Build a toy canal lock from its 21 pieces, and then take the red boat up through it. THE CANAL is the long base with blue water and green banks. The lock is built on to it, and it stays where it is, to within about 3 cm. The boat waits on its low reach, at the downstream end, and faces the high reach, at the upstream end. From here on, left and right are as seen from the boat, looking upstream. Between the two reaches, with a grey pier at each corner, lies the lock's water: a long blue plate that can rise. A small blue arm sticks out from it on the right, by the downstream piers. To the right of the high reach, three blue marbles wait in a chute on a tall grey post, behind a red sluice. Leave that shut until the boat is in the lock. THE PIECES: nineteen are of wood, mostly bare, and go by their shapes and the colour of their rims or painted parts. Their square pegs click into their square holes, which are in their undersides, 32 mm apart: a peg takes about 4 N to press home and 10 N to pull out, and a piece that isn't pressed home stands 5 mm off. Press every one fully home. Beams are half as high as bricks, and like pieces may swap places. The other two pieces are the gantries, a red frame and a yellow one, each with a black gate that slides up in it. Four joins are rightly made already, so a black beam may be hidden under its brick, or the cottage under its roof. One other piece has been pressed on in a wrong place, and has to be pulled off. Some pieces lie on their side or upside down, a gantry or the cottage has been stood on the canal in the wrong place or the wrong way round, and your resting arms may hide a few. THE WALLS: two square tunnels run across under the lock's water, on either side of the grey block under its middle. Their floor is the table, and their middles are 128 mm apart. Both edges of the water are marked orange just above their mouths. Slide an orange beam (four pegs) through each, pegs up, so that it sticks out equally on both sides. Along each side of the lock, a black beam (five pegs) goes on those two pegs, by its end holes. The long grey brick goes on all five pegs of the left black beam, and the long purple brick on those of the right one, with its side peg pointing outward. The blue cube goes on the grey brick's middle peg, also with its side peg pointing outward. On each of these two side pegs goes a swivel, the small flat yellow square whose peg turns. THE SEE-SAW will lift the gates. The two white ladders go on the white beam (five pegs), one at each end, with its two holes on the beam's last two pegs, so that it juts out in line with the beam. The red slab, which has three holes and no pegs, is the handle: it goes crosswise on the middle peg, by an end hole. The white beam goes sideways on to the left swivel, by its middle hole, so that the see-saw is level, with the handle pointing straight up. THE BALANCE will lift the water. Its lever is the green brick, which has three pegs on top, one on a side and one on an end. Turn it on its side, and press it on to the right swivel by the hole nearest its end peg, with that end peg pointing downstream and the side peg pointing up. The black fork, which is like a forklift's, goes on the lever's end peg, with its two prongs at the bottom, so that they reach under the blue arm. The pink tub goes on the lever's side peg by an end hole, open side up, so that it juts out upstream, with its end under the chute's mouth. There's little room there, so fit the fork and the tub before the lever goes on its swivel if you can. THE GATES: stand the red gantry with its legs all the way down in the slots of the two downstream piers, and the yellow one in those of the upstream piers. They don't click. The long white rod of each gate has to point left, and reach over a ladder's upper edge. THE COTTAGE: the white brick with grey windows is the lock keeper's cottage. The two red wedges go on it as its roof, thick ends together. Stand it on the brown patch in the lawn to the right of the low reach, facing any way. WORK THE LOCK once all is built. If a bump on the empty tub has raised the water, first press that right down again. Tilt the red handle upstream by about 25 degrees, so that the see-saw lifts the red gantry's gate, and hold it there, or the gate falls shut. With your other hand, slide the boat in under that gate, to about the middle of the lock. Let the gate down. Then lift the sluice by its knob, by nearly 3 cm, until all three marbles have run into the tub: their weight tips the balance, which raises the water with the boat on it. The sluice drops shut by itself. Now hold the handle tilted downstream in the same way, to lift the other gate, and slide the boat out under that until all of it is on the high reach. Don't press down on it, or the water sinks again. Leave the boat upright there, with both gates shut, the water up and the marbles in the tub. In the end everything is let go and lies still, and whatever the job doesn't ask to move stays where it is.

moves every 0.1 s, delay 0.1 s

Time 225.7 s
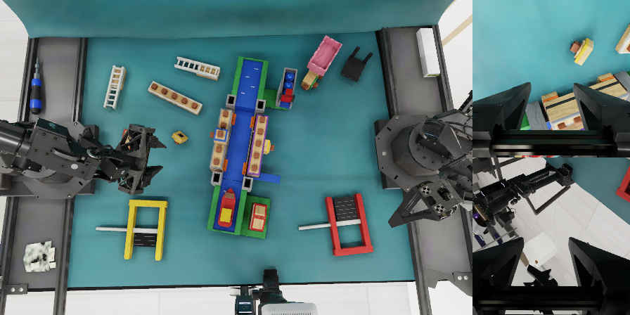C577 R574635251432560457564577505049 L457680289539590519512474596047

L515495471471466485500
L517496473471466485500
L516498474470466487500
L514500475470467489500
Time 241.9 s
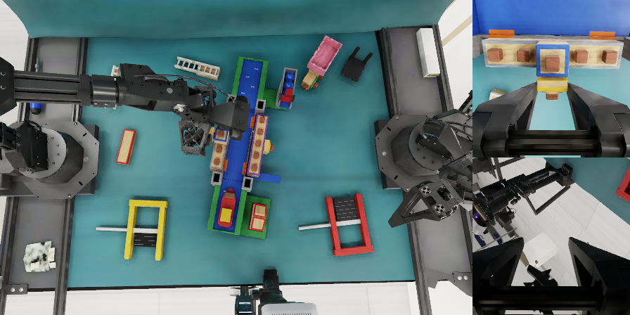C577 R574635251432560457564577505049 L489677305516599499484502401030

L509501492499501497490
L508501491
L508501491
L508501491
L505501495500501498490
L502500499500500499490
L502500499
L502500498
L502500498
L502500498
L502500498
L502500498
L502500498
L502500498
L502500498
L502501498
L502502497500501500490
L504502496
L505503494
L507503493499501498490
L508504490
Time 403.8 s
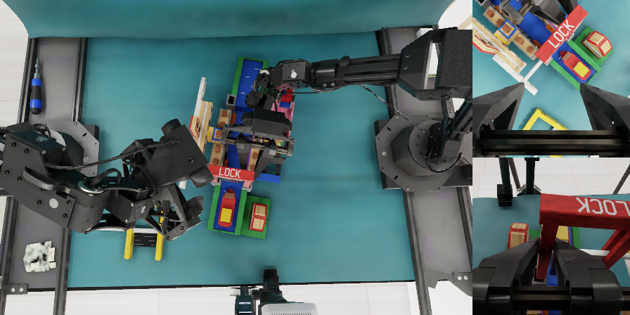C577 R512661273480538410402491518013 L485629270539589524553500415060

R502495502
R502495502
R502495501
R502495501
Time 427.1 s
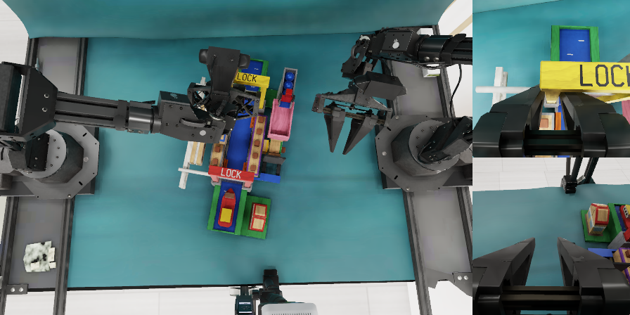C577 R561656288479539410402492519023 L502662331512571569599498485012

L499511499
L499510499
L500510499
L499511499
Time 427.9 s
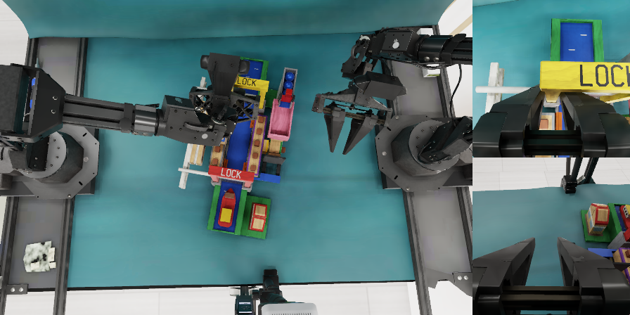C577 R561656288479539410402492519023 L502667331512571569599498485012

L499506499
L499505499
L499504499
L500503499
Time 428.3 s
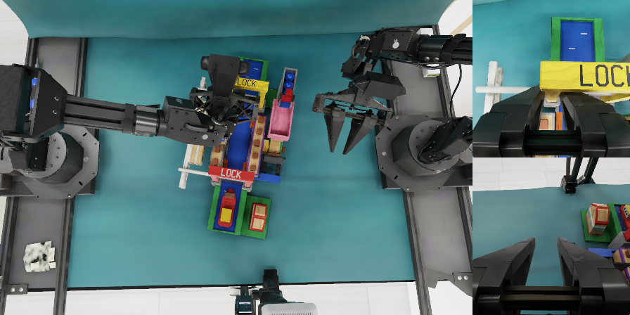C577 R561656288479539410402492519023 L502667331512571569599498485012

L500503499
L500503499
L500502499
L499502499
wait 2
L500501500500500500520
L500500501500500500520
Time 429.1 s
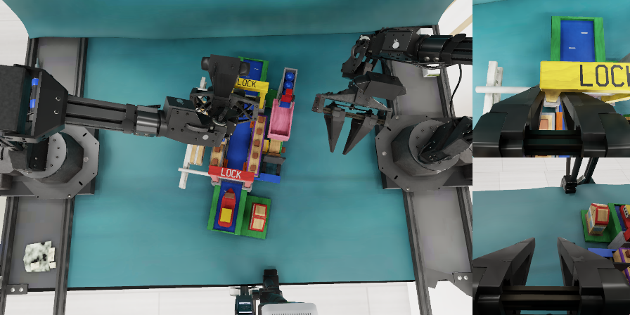C577 R561656288479539410402492519023 L502668331512572569599498485015

L499495497500500500515
L498490494
L498483487
L498477484
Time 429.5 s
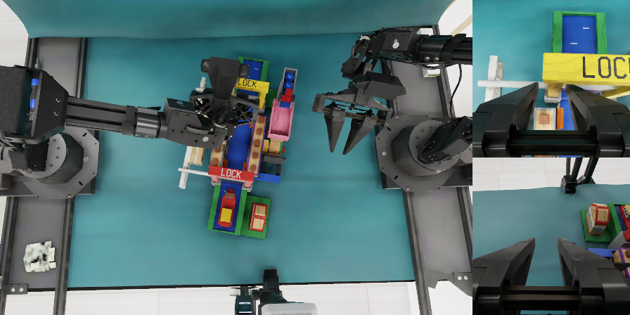C577 R561656288479539410402492519023 L500668327510572568599500486029

L499472484
L500472486
L501478494
L503482499
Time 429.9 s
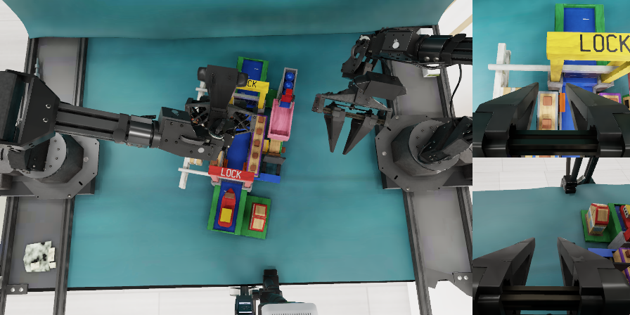C577 R561656288479539410402492519023 L499664322510572568599501485029

L504485502
L503486502
L503487502
L503487503
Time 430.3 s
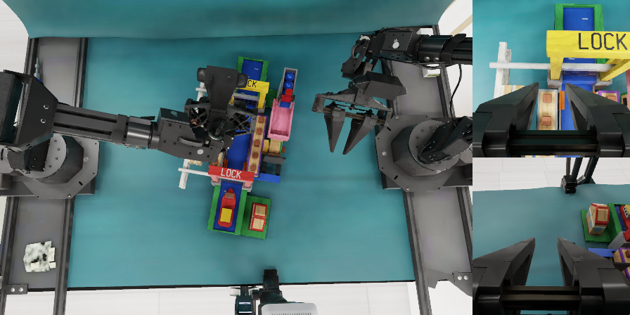C577 R561656288479539410402492519023 L500663322510572568599500485029

L503490502
L501494502
L501496502
L500498502
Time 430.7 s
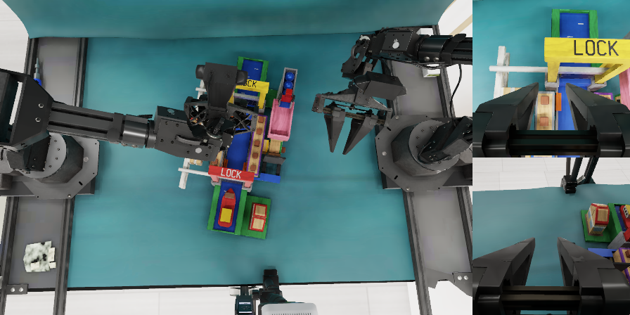C577 R561656288479539410402492519023 L500660323512572569599498485029

hold
hold
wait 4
L499488494
L499475486
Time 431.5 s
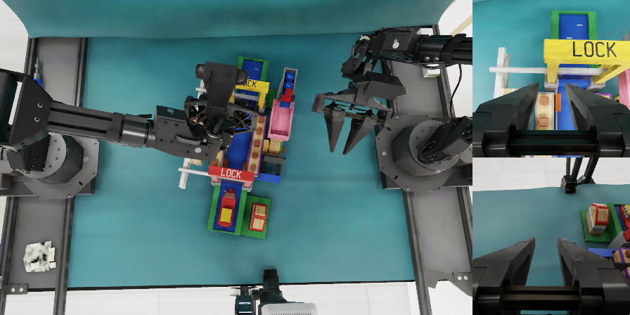C577 R561656288479539410402492519023 L500659323512571569599499485029

L491469480494495497500
L484470476489491494500
L473479484481483489515
L466487493476476485515
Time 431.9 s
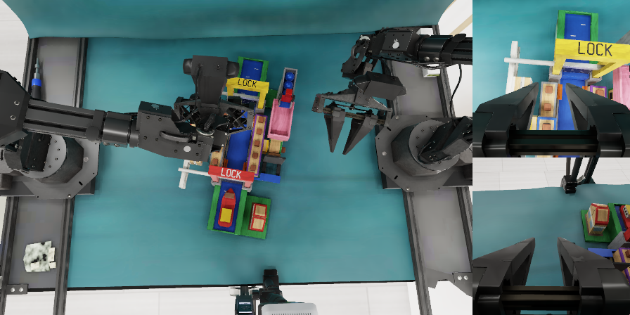C577 R561656288479539410402492519023 L495649317510578562599491495035

L461494499472472484509
L460500504471469484500
L463502500471469484500
L467502496472469484500
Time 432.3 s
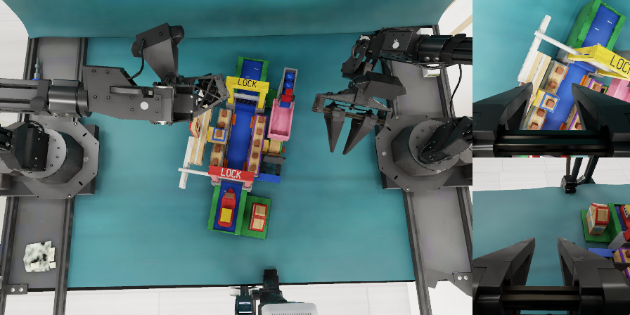C577 R561656288479539410402492519023 L481645318512593536590474536042

L471499492472470483500
L474498490472470483500
L478496489472469483500
L481496488471469484500
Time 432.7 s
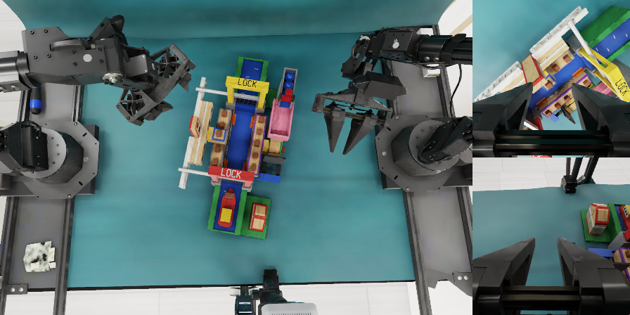C577 R561656288479539410402492519023 L471642315526596512563474573042

L486497487471470484500
L490498486471470483500
L502512487475474486500
L512525488479479489500
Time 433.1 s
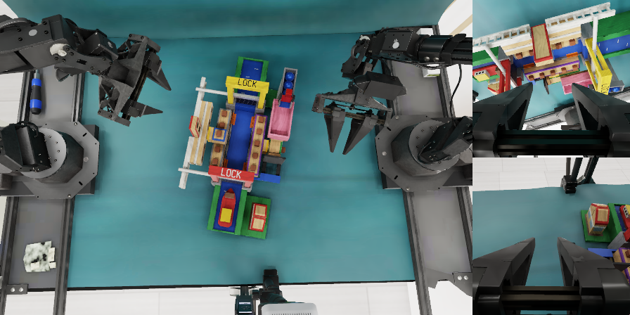C577 R561656288479539410402492519023 L467639311546589495529490595042

L518538490486488495500
L519542493492494499500
L516539494495497502500
L514535493495499503500
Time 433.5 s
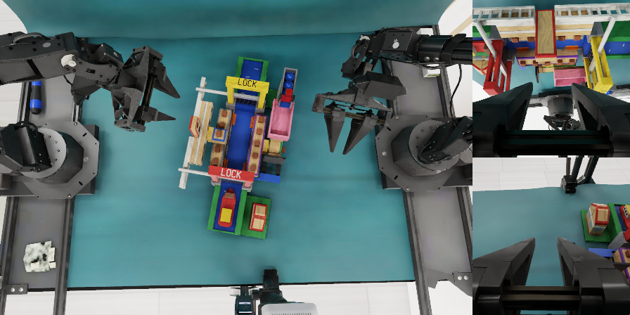C577 R561656288479539410402492519023 L473648310553584492518497598042

L508526493496500504500
L504520494496500504500
L501516494497500504500
L501514495497500503500
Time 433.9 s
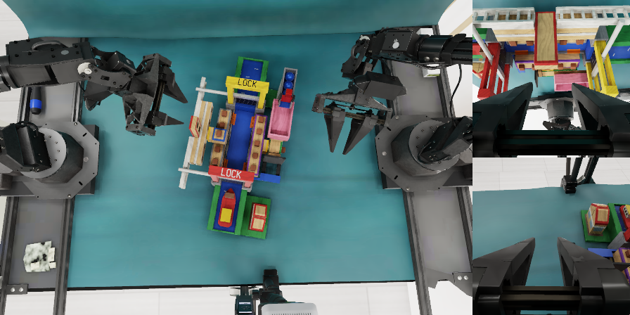C577 R561656288479539410402492519023 L474651309553584492518498598042

L501514495497500503500
L500514495496500503500
L501510495497500503500
L500506497
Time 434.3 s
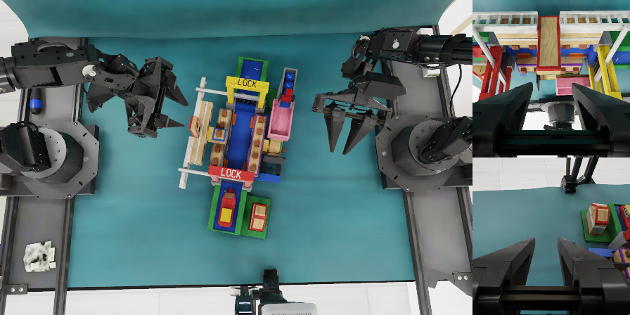C577 R561656288479539410402492519023 L474653308551585490518501598042

L500502499
hold
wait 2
L504508499
L508516498500499499500
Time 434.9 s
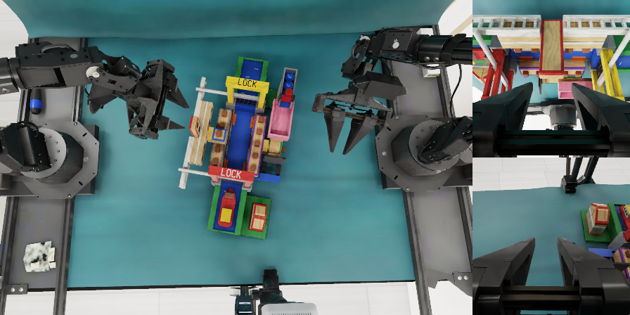C577 R561656288479539410402492519023 L475655308550586489518501598042

L511521497
L512523497
L510519498
L508515499
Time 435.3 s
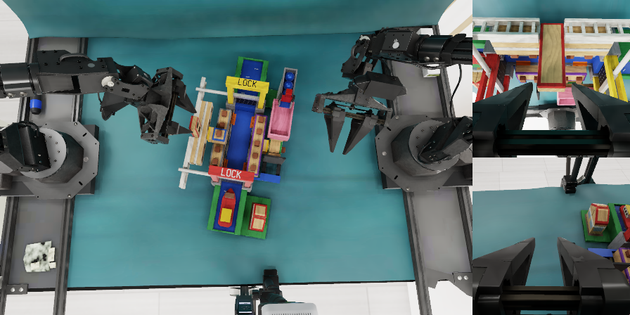C577 R561656288479539410402492519023 L479662307551585490517502599042

L504509499
L502504499
hold
hold
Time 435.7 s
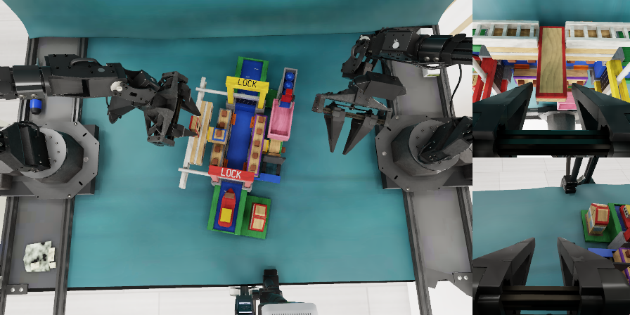C577 R561656288479539410402492519023 L480664307551585490517502599042

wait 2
R499493501500500492500
R498486503500500484500
R493477504503500476500
R489470503505499472500
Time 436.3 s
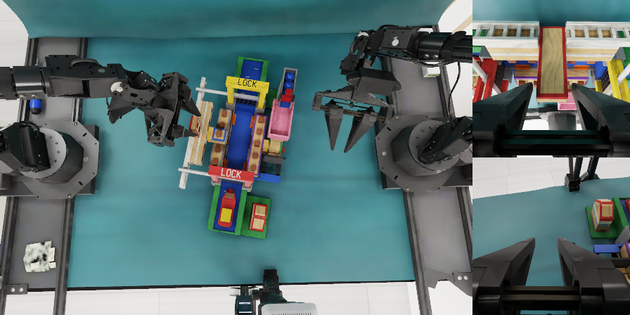C577 R560652289485541410403511522023 L480664307551585490517501598042

R486470501508501466487
R483472502511502463487
R480481502515505461492
R477487501517506461500
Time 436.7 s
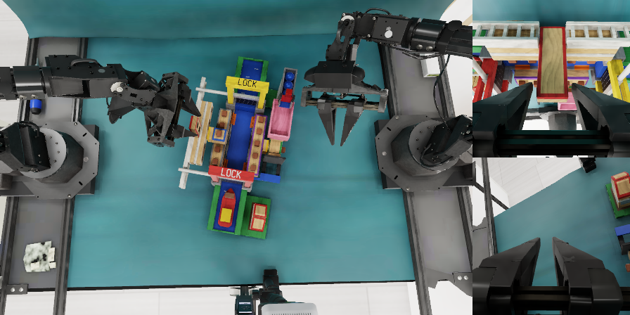C577 R554642289506555417424557532011 L480664307551585490517501598042

R474492501520509463500
R472495499522511465500
R470497498525514468500
R469498496526515470500
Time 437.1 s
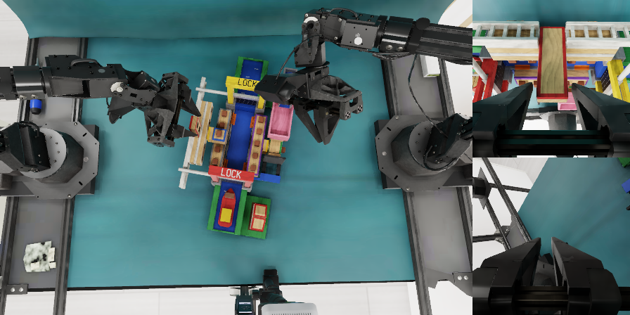C577 R546641289521566428460573556010 L480664307551585490517501598042

R468498493528517473500
R468498491530519476500
R467497488531521480500
R468497486532523483500
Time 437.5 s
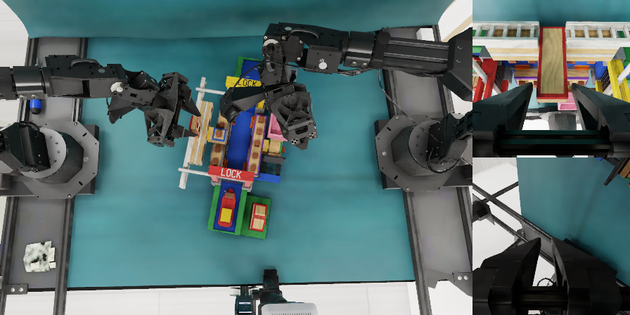C577 R535642286532578447504555584011 L480664307551585490517501598042

R468497483532525487500
R469497481533527489500
R469496479532528494500
R470495477532529496500
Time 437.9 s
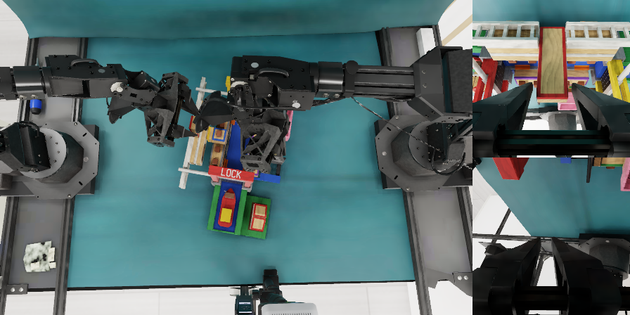C577 R522644279535589472548509587010 L480664307551585490517501598042

R471494475531532500500
R472493472531533503500
R473493470529534507500
R475493468527534510500
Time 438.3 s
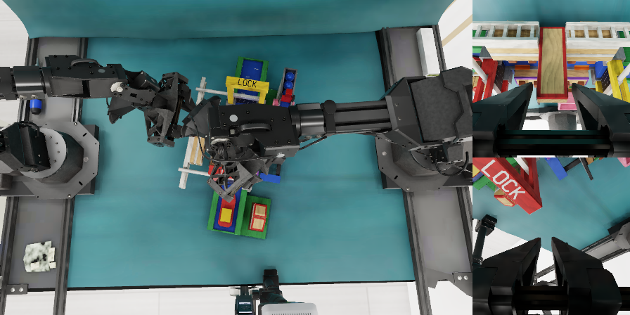C577 R514645270530595490577482562010 L480664307551585490517501598042

R474500465524536513500
R472509463523537515500
R470526462519533516500
R469540463515529517500
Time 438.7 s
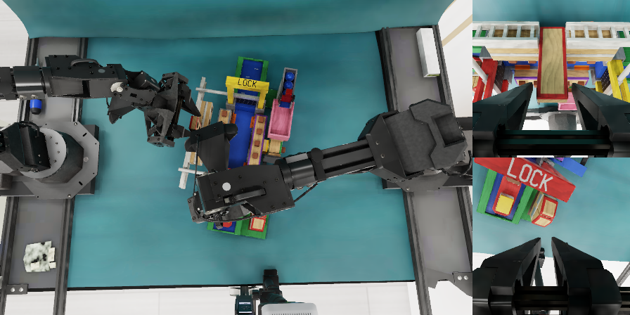C577 R505652258519598507597480515011 L480664307551585490517501598042

R471545468511524516500
R475543472509521515500
R481535479507515513500
R486530485505511511500
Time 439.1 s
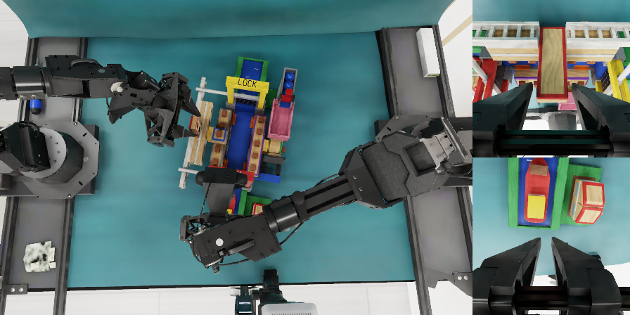C577 R497671248509598515599493486011 L480664307551585490517501598042

R491521493503505508500
R495516500501502506500
R496504503501501504500
R496494502500500504500
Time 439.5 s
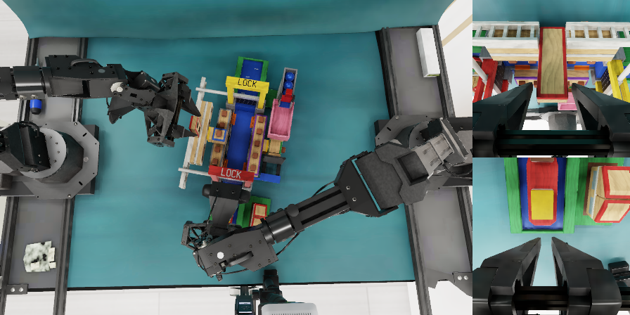C577 R496681246506598517598497481011 L480664307551585490517501598042

R495489502500500504500
R495488502500500504500
R496487501500500504500
R496487501500500504500
